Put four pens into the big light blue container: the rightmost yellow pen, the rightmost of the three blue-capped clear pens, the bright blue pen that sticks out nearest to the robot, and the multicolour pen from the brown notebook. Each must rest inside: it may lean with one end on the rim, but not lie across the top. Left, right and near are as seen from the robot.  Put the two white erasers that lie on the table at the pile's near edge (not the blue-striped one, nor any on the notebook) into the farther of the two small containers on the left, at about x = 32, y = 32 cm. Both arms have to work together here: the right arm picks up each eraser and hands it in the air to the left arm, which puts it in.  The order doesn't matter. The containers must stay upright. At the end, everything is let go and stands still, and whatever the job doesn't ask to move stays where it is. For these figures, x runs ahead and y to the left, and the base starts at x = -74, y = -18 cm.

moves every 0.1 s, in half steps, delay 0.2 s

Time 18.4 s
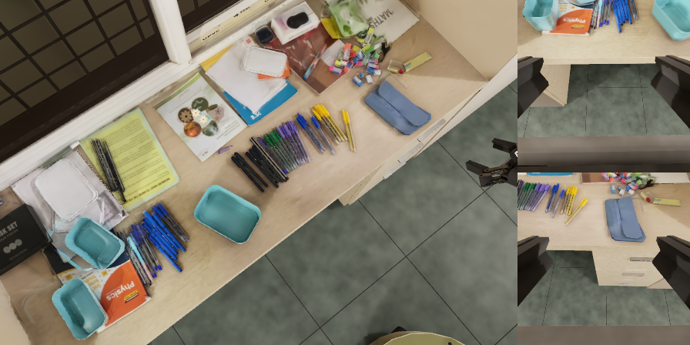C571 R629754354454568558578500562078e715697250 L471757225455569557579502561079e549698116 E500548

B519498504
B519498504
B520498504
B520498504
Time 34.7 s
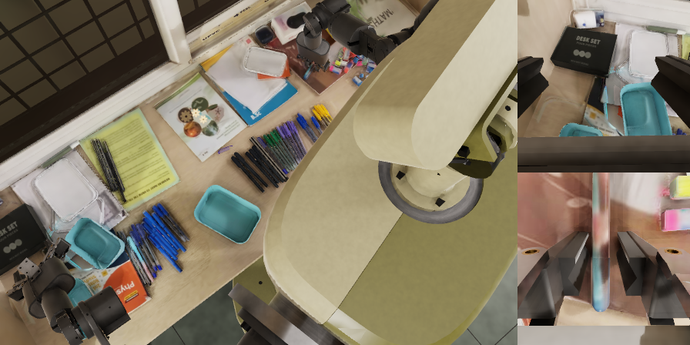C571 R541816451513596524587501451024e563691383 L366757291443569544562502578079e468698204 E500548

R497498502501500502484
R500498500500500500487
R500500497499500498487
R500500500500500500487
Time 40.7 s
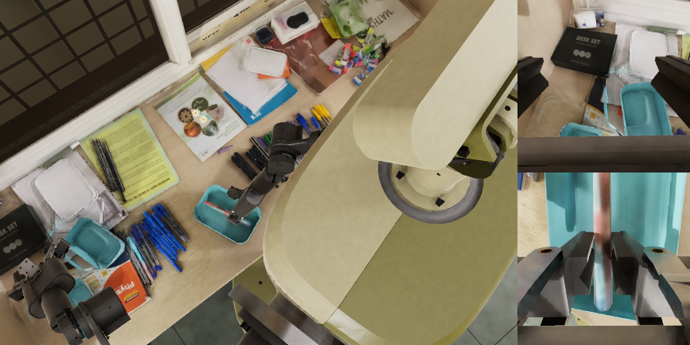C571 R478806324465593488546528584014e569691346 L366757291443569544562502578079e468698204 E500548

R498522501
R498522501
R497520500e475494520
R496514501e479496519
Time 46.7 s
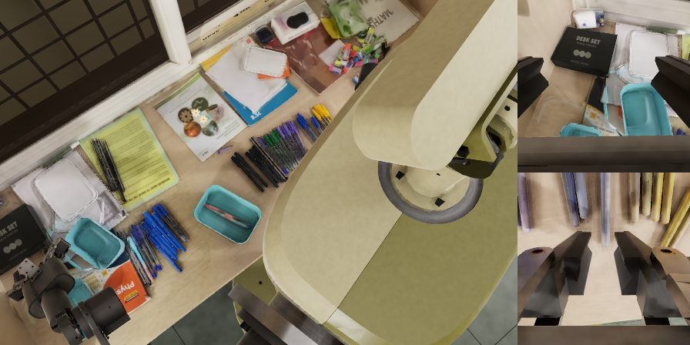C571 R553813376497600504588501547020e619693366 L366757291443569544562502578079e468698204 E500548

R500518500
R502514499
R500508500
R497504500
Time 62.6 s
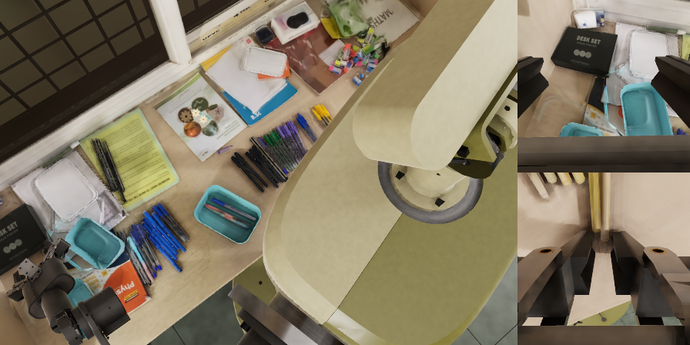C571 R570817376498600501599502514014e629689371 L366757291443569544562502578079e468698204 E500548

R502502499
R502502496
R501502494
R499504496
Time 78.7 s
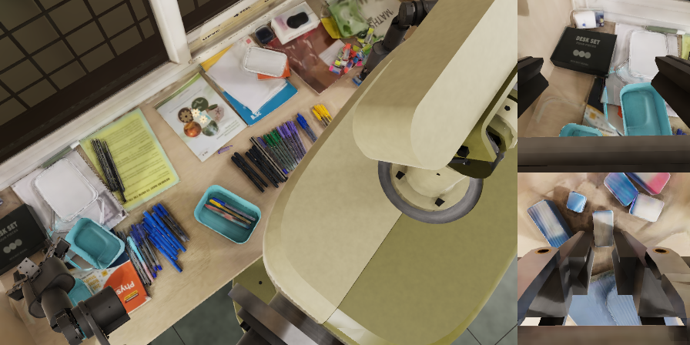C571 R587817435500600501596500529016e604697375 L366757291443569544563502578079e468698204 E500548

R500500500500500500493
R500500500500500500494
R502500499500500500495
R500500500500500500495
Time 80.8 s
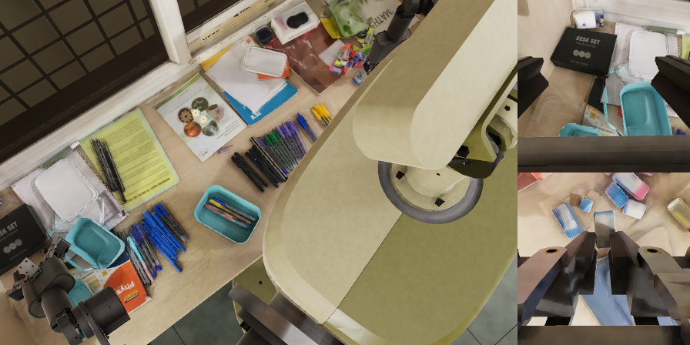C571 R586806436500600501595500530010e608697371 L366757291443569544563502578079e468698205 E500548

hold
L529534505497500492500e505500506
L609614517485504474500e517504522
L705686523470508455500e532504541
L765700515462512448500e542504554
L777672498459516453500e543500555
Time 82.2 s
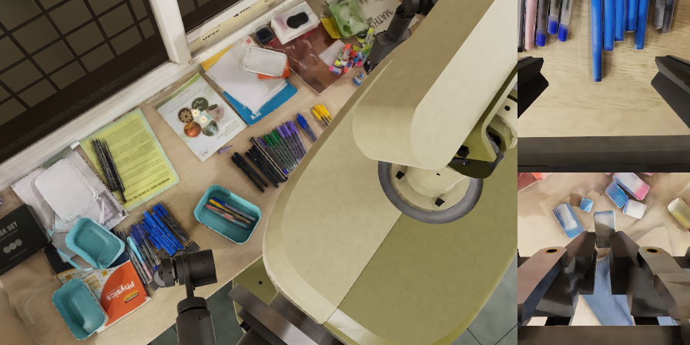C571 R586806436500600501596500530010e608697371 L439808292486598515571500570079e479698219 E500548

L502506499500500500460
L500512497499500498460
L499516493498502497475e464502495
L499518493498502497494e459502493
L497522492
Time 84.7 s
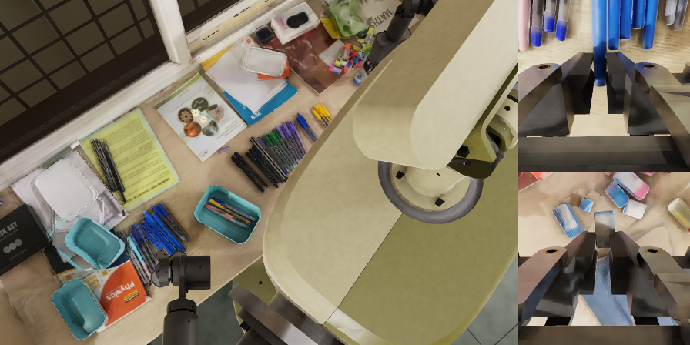C571 R586806436500600501596500530010e608697371 L438811291488598513572499569010e468698217 E500548

L502482499
L500490500
L500496500
hold
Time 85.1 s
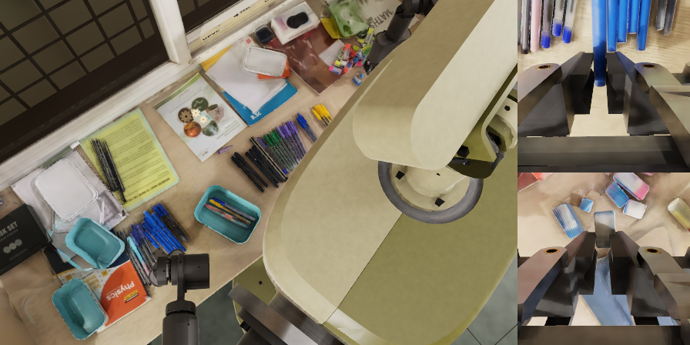C571 R586806436500600501596500530010e608697371 L438807291488598513572499570009e468698216 E500548

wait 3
L533496513500496497492e517500509
L610484551503484488492e556500533
L687460590507472477492e594494556
L706434606509466475492e609484565
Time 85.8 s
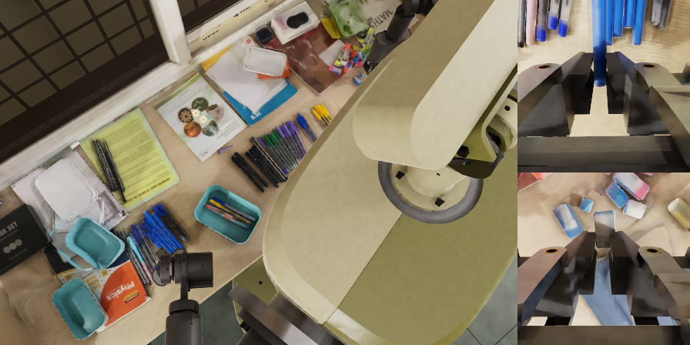C571 R586806436500600501596500530010e608697371 L444806293489599513569498572009e472698217 E500548

L683424601507466477492e599476562
L613444564503478485492e563480542
L546474527501490494492e529490518
L508496504
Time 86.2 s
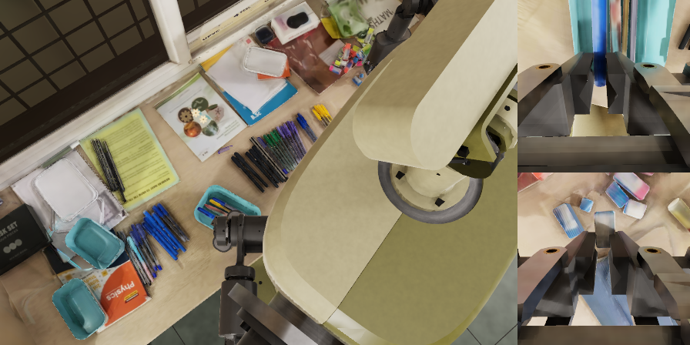C571 R586806436500600501596500530010e608697371 L483793314503598518549483585009e490695229 E500548

hold
hold
hold
L499502498
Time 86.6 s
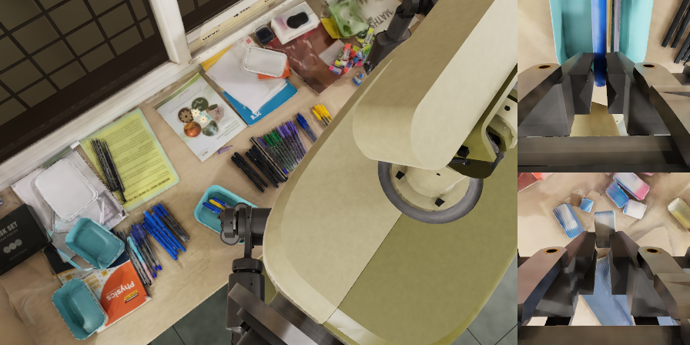C571 R586806436500600501596500530010e608697371 L486791316504598518547482587009e492694231 E500548

L499506498
L499514498e464510493
L498520497e451512490
L495522496
L498524497
L498524497e473504498
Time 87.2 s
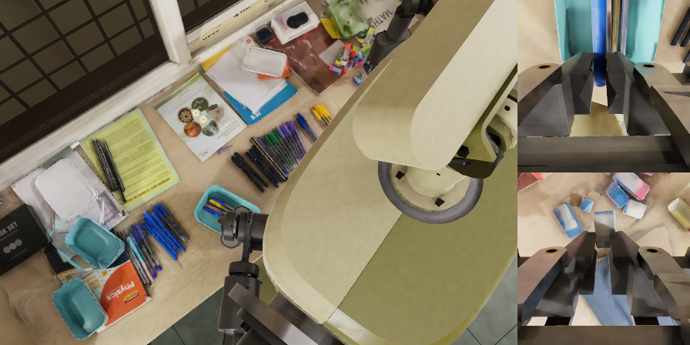C571 R586806436500600501596500530010e608697371 L486795314503598517546483587009e487696230 E500548

L498524497e469504499
L496524498
L497524500
L498524501
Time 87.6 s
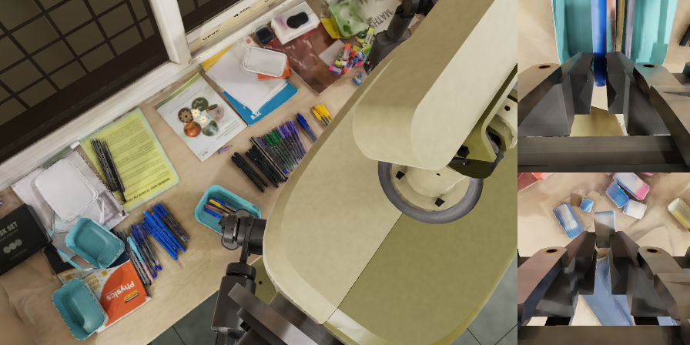C571 R586806436500600501596500530010e608697371 L486800314504598517546483587009e483696230 E500548

L500524500
L500524500
L498524501e482500506
L498522501e481500508
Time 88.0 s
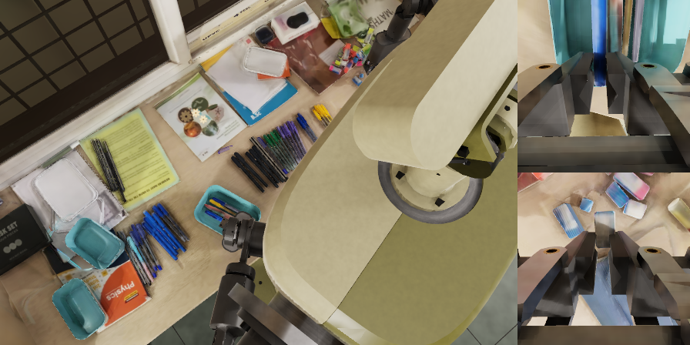C571 R586806436500600501596500530010e608697371 L486806313504598517547483587009e481696232 E500548

L500520503
L500516500
L498510501
L498504501502500499516
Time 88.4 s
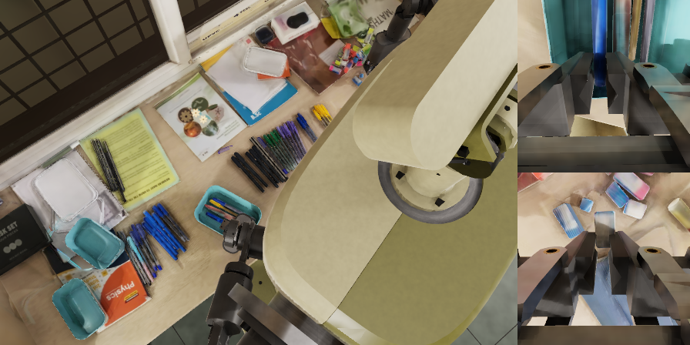C571 R586806436500600501596500530010e608697371 L486810313504598517547483587009e479696234 E500548

L500500500500500500516
L500500500500500500514
hold
hold
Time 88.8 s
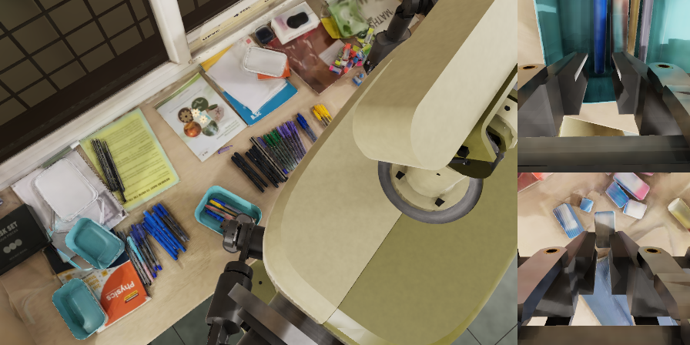C571 R586806436500600501596500530010e608697371 L486811314504598518546482587022e479696234 E500548

hold
hold
L500496500
L500492500
L500484500
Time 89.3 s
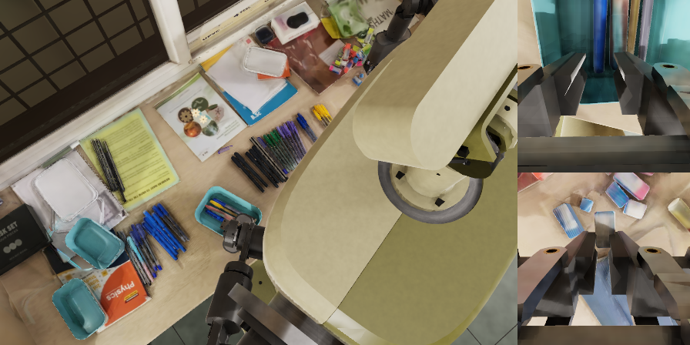C571 R586806436500600501596500530010e608697371 L486811314504598518546482587023e479696234 E500548

L500478500
L502476499
L500476497
L500476497
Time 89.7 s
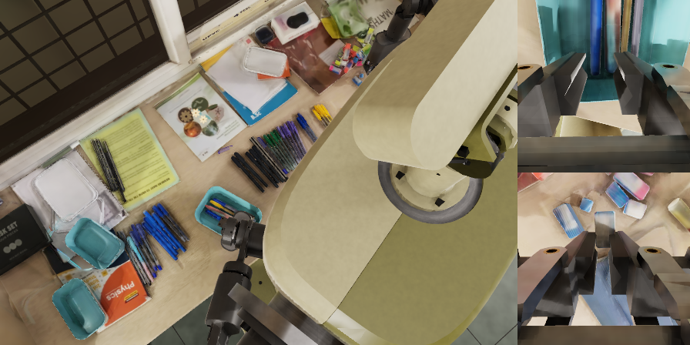C571 R586806436500600501596500530010e608697371 L485807315504598518546482587023e479696233 E500548

L502476499
L500476500
L500476500
L502482499
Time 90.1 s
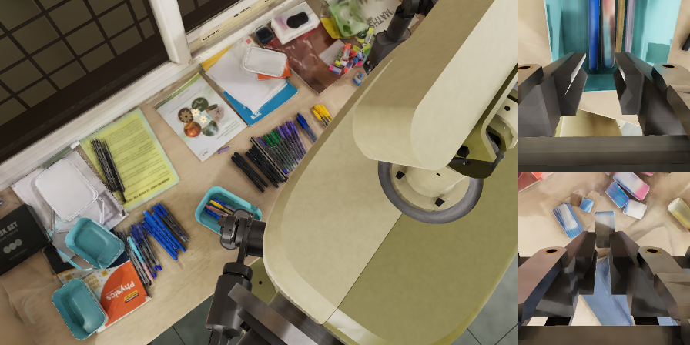C571 R586806436500600501596500530010e608697371 L485801315503598518546482587023e480696231 E500548

L502490499
L499496498
hold
hold
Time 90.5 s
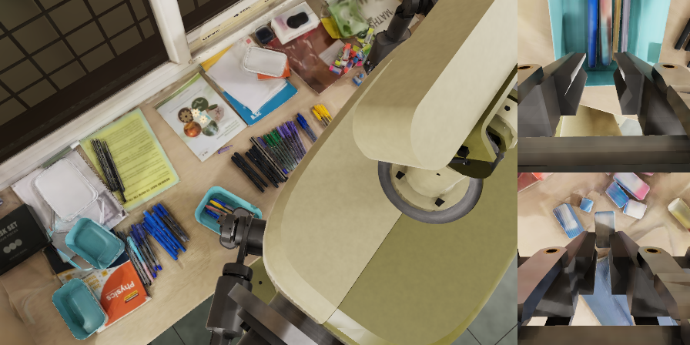C571 R586806436500600501596500530010e608697371 L485798315504598518546482587023e480697230 E500548

hold
L498498501e499500498
L492496506502504496500e491500502
L484490512503506490500e480500503
L472480522506506485500e469500506
L465466537511508481500e463498508
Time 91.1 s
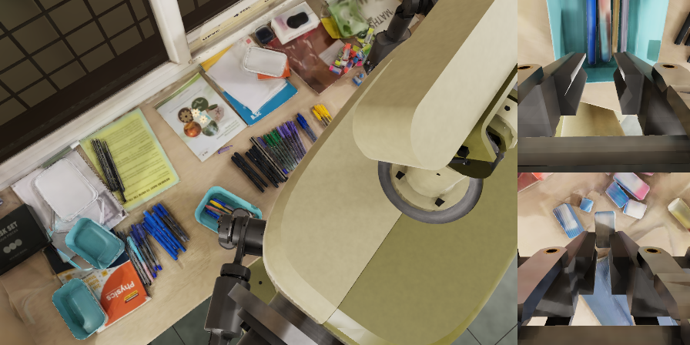C571 R586806436500600501596500530010e608697371 L485797315507598518548481586023e479697230 E500548

L462456545515510483500e459496509
L458438560521512481500e453494511
L454424568527514482500e453492511
L449408578533514484500e453492511
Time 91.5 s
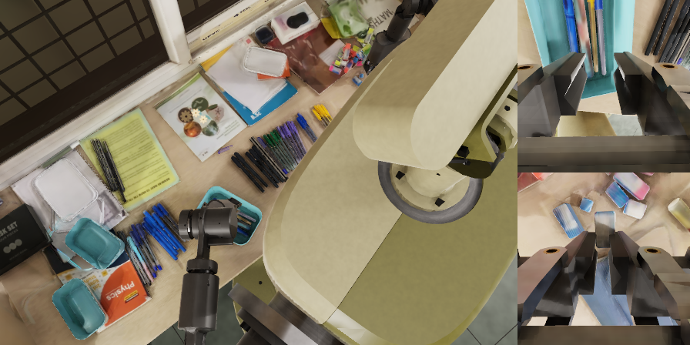C571 R586806436500600501596500530010e608697371 L478789323521594527551466579023e471696231 E500548

L449398578536514487500e455490510
L449392575537514492500e457490510
L452394565536512495500e463490508
L457404556532510495500e469490506
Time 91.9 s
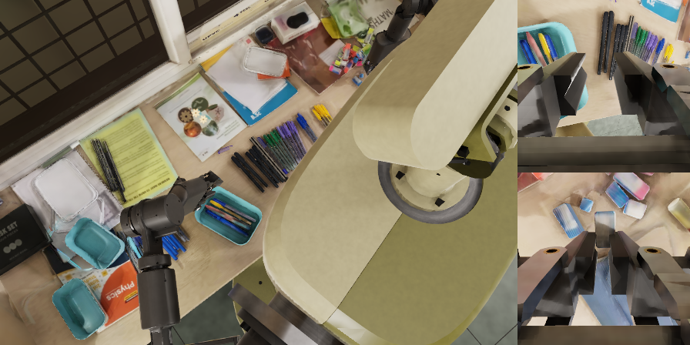C571 R586806436500600501596500530010e608697371 L466766341535580548556441558023e461694234 E500548

L468426540523506497500e478492507
L482454522514502499500e488496501
L493482508e494498499
hold
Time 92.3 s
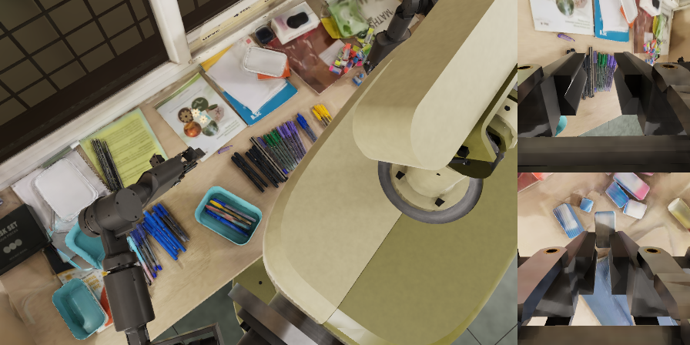C571 R586806436500600501596500530010e608697371 L459751350539570559557431544023e456693235 E500548

hold
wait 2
R493500498498498501500e498500501
R471500492498490504500e494500499
R442502484499478508500e488502497
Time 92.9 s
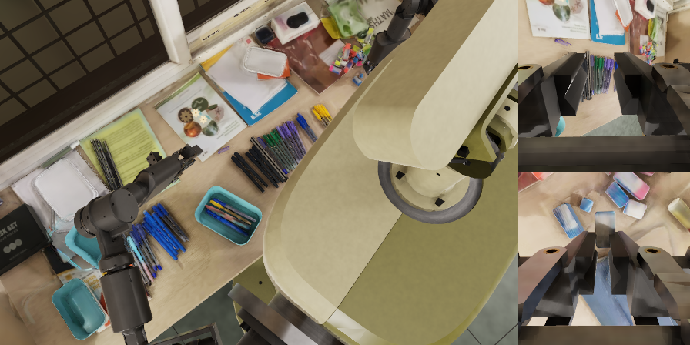C571 R586806435499600501595500530010e607697371 L458749350539569560558430543023e455693235 E500548

R412500475498466514500e484502495
R385496466498458517500e476502496
R364492456499452521500e472502496
R346484445500444526500e469502493
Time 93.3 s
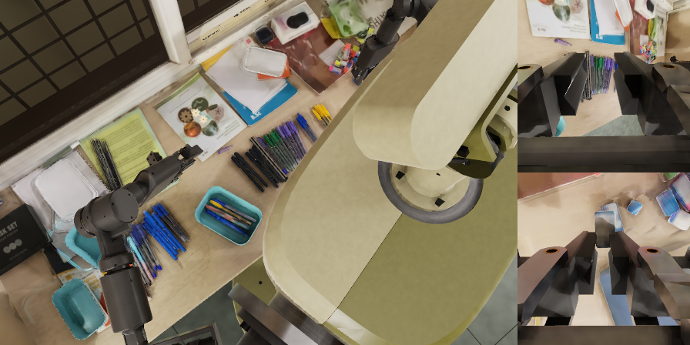C571 R573806431492600498588507548010e605698371 L458749350539569560558430543023e455693235 E500548

R336476435502438529500e465502494
R330466427505436529500e465502494
R323454415507432532500e461500495
R324444407508430537500e461500495
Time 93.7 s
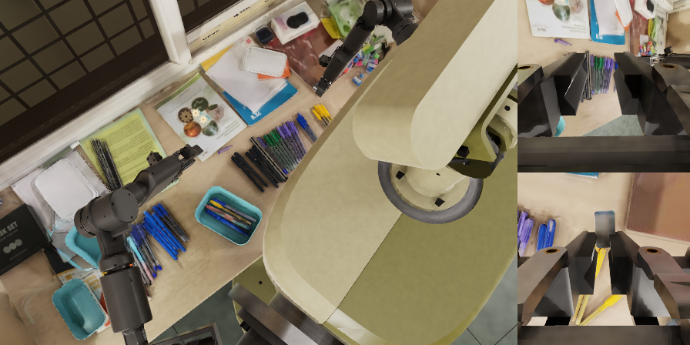C571 R539802418476597492556521580010e598698370 L458749350539569560558430543023e455693235 E500548

R330436399508430537500e459498496
R343428396513432536500e462498497
R352418392515434539500e464496495
R368416389515438539500e466496496
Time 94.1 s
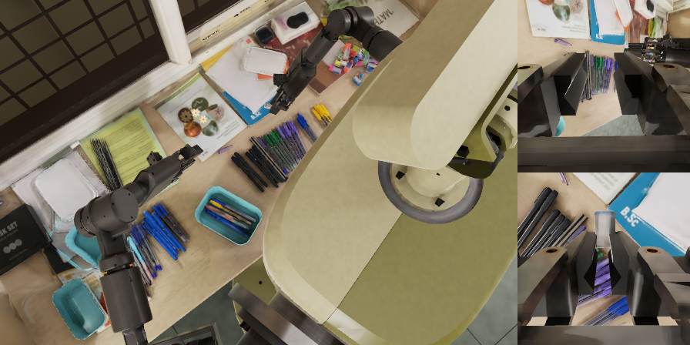C571 R503790398458589481501521598010e590698369 L458749350539569560558430543023e455693235 E500548

R386418396515444536500e468496497
R401420399514448535500e469494499
R423428411513454530500e472494499
R437434419511460527500e476496498
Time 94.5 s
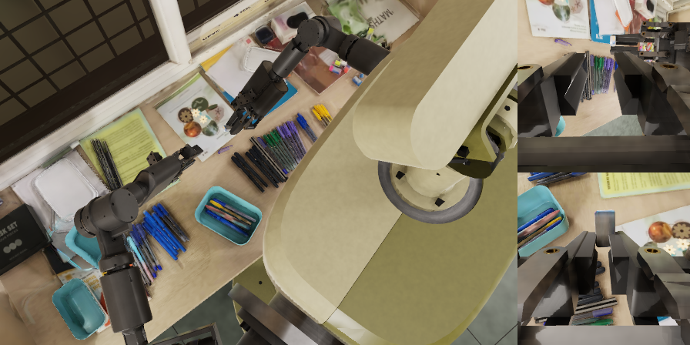C571 R476773375446578469453503588010e583697368 L458749350539569560558430543023e455693235 E500548

R451444434508468524500e482496499
R466460453508478517500e489498499
R482478474505488509500e494498499
R493490491501496504500e498500501
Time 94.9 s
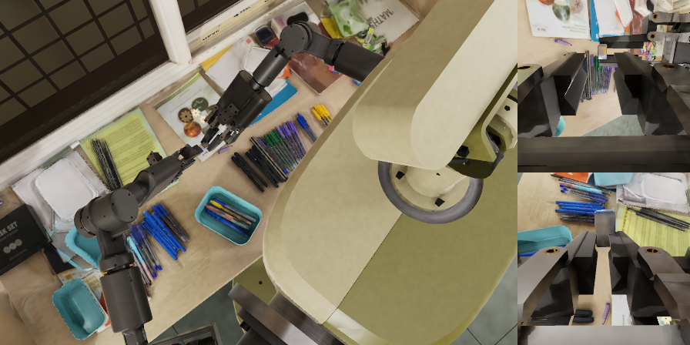C571 R464760359442571459432485571010e579696368 L458749350539569560558430543023e455693235 E500548

hold
hold
hold
hold
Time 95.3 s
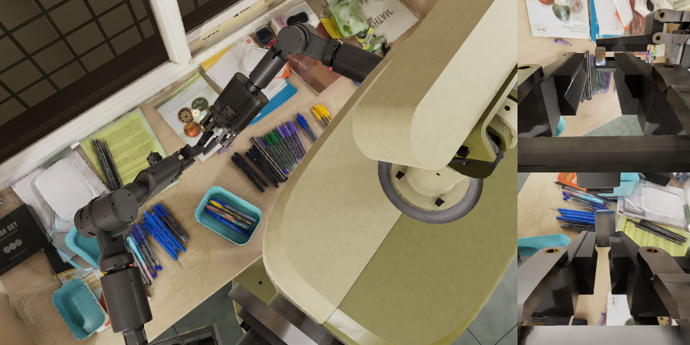C571 R462757357441569458430482569010e578696368 L458749350539569560558430543023e455693235 E500548

L501502502500500500508
L502504503500500500508
L504504505500500500506
L502506506e474496492
L502506506e468496492
L500506503
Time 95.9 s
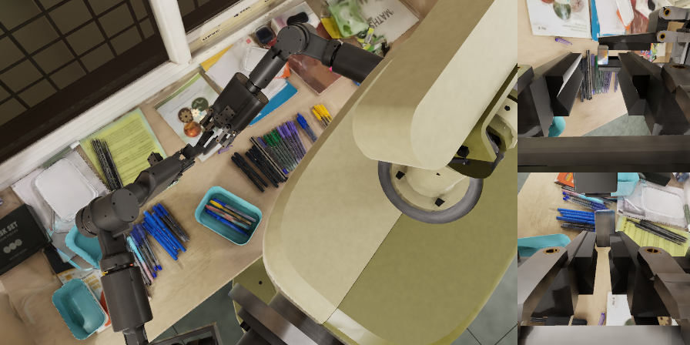C571 R462757357441569458430482569010e578696368 L459751351540569560557430543030e455693235 E500548

L502504503
L502504503
L504506505e483496498
L502506506e478494497
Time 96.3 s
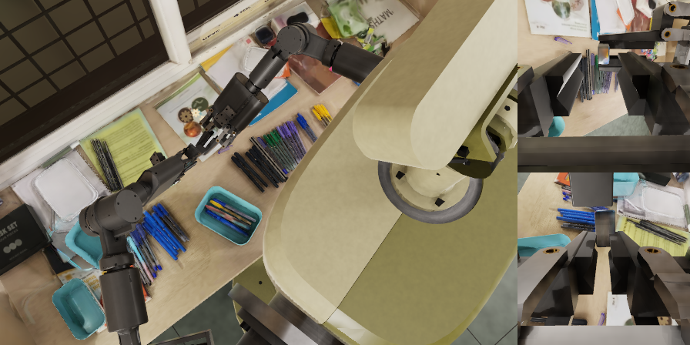C571 R462757357441569458430482569010e578696368 L459752351540570560557430543030e451692234 E500548

L502504506
L502504506
L501504502
L501504502
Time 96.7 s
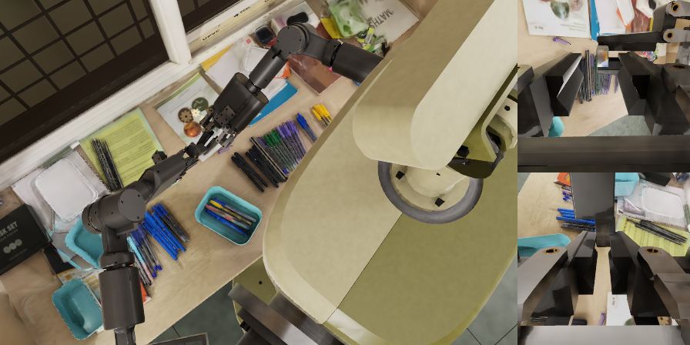C571 R462757357441569458430482569010e578696368 L460753352540570560557430543030e449692234 E500548

L502504503e484496499
L502502503e483496498
hold
hold
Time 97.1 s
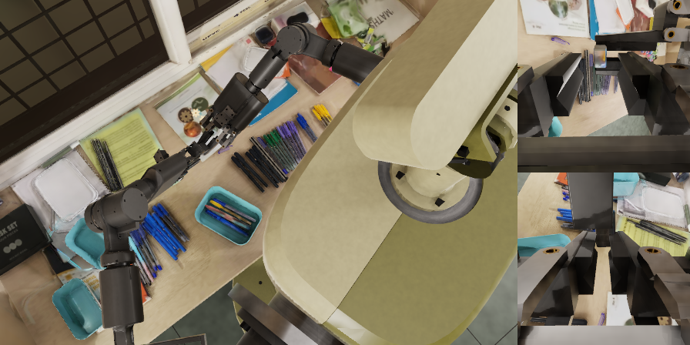C571 R462757357441569458430482569010e578696368 L461754353540569560557430543030e448691234 E500548

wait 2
L500500503
L499502506
L498502507
L499500506e484494502
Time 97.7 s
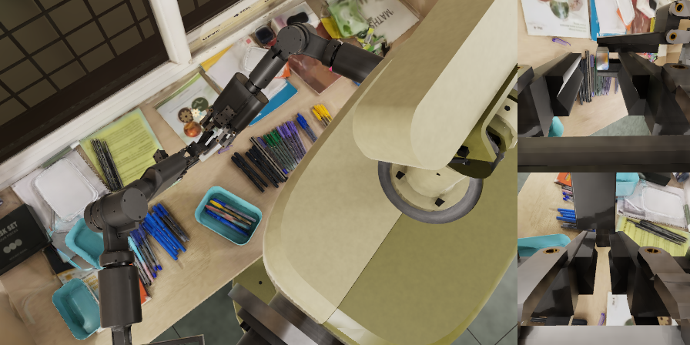C571 R462757357441569458430482569010e578696368 L460754353540570560557430543030e447691234 E500548

L499500506e483494501
L498502504
L498500501500500500495
L500500500500500500495
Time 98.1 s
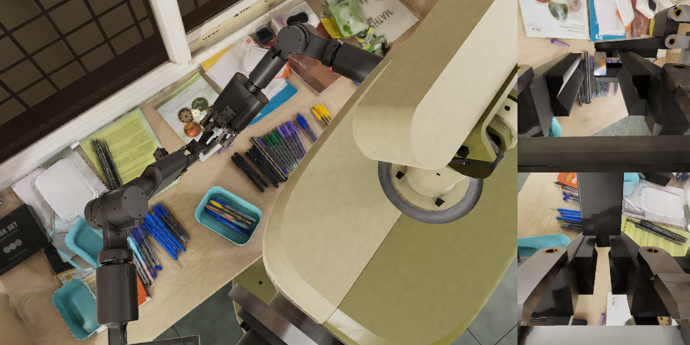C571 R462757357441569458430482569010e578696368 L460754355540569560557430543030e445690235 E500548

L500500500500500500490
L500500500500502500490
L500500500500502500490
L500500500500500500492
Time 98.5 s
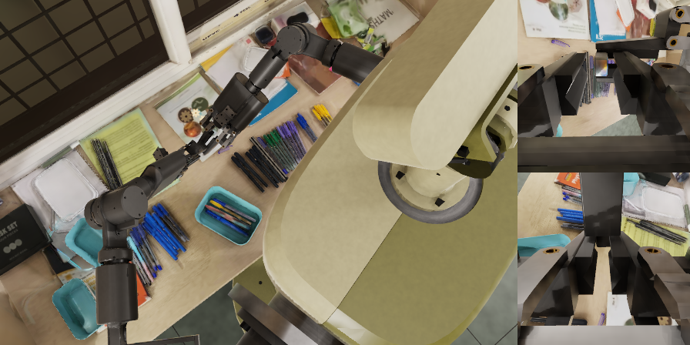C571 R462757357441569458430482569010e578696368 L460754355540569560557430543019e445690235 E500548

L500500500500500500494
L500500500500500500495
L500500500500500500495
L500500500500500500495
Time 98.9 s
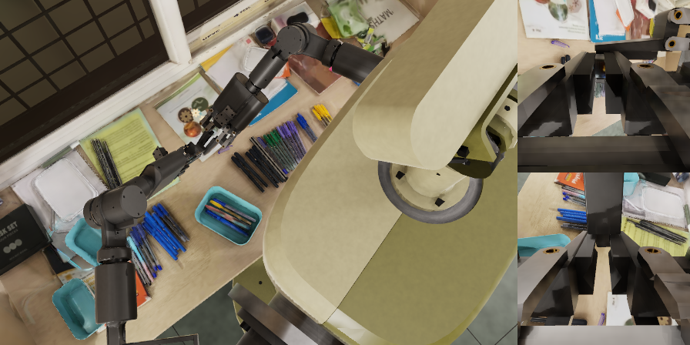C571 R462757357441569458430482569010e578696368 L460754355540569560557430542007e445690235 E500548

L500500500500500500495
L500500500500500500505
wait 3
R500500500500500500514
R500500500500500500512
R500500500500500500509
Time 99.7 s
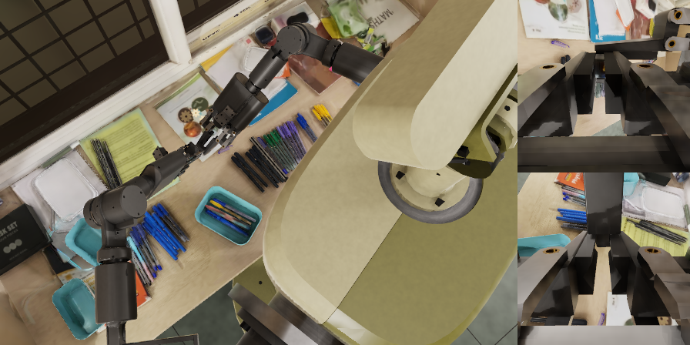C571 R462757357441569458430482569011e578696368 L460754355540569560557430542007e445690235 E500548

hold
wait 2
R503498500 L499498498
R504496502 L498496497
R506492505 L495492494
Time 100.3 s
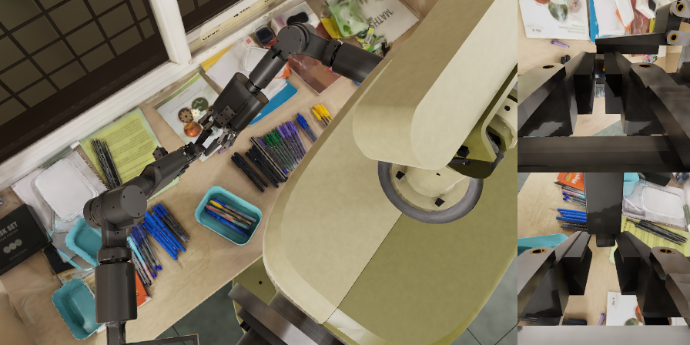C571 R461757357441569458430482569019e578696368 L460754355540569560558430542007e445690235 E500548

R511490507 L494488489
R512488509 L493486488
R512486509 L490488487
R509490505 L494492492
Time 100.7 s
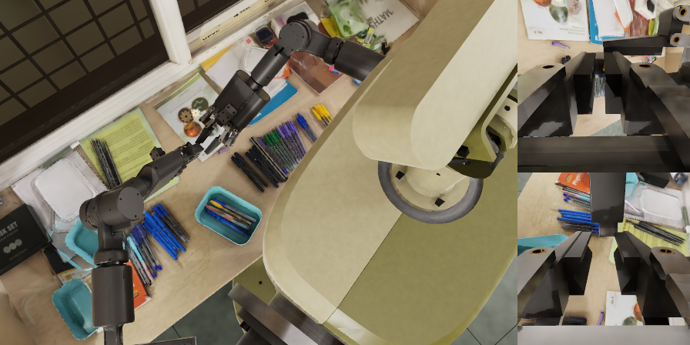C571 R463755358441569458430482569019e579696368 L459751354540569560558430542007e444690234 E500548

R507496502 L498494494
L499496496
hold
hold
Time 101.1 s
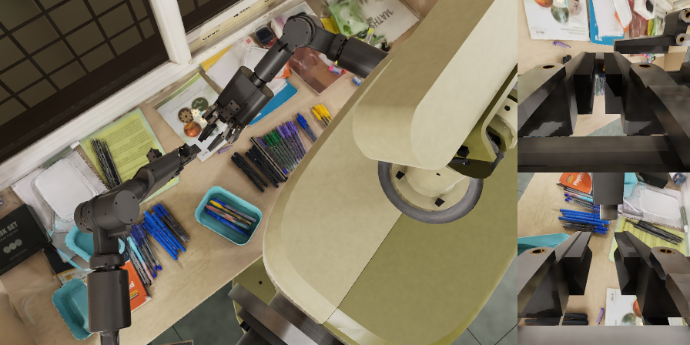C571 R464753359441569458430482568019e581696369 L458750352540569560558430542007e443690232 E500548

hold
L492508499498498501500e500500500
L470526491495494506500e502502496
L444548480490488513500e503504490
L417570465486484521500e503504488
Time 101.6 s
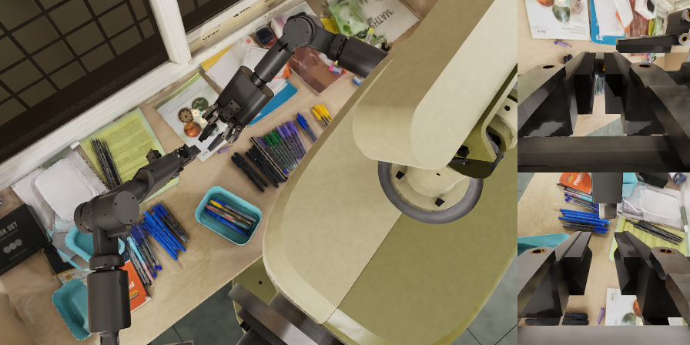C571 R464753359441569458430482569019e581696369 L455752351538571560558432544007e443690232 E500548

L396580454482482526500e505506484
L381586441479478529500e505506484
L369582429480478533500e504506479
L365576420480480536500e507508477
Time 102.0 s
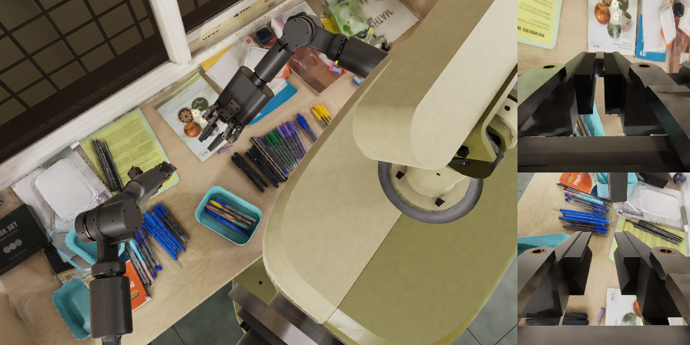C571 R465753359441569458430482569019e581696369 L437766343519582555561447559006e444691229 E500548

L365566415481480538500e508506478
L374552416483482536500e506506478
L385538420484488535500e505504481
L397526426485490532500e505504481
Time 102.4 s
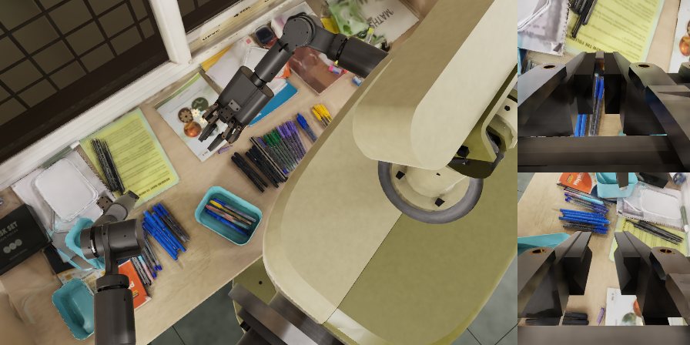C571 R465753359441569458430482569019e581696369 L409781327488590543561472575006e445692225 E500548

L415516437488492527500e505504484
L431508450491496525500e505504484
L453504463494498518500e504502489
L473502478496500511500e502502493
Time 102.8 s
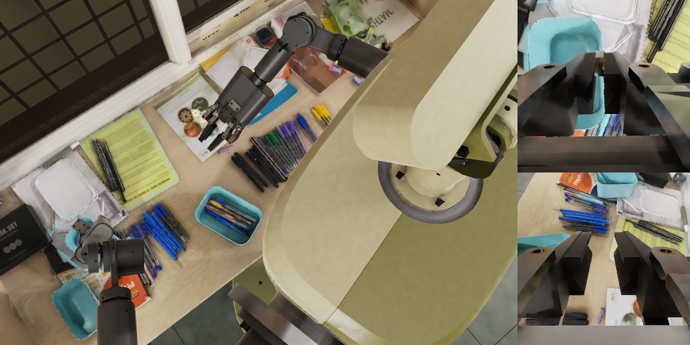C571 R465753359441569458430482569019e581696369 L386787311463587531558496581006e446693221 E500548

L491500495e499500498
hold
hold
hold
